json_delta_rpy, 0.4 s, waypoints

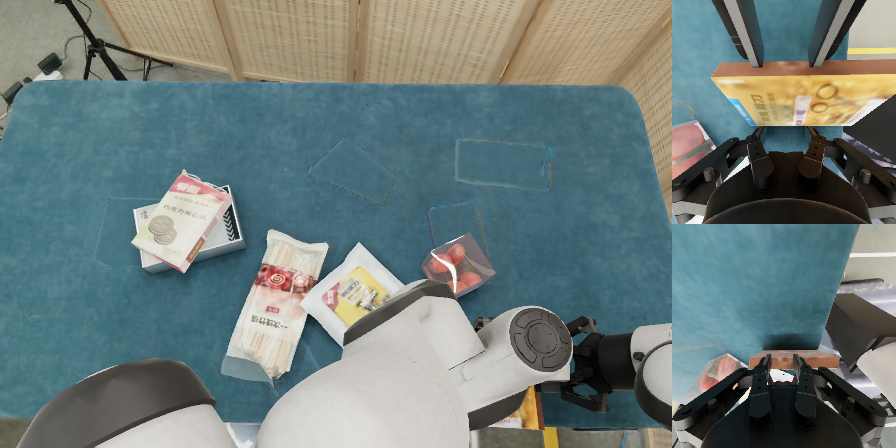R 288 -356 84, 1 49 -87, -100 4 0, 36. L 290 -263 17, -1 -7 -100, -100 2 1, 60. Camera 223 -21 844, 37 1 -93, 3 -100 0

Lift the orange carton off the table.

{"right": {"position": {"x": -0.1, "y": 32.6, "z": 11.2}, "rotation": {"roll": -0.6, "pitch": 0.0, "yaw": -0.1}}, "left": {"position": {"x": -0.5, "y": 3.6, "z": 4.6}, "rotation": {"roll": -7.3, "pitch": 0.1, "yaw": 0.1}}}
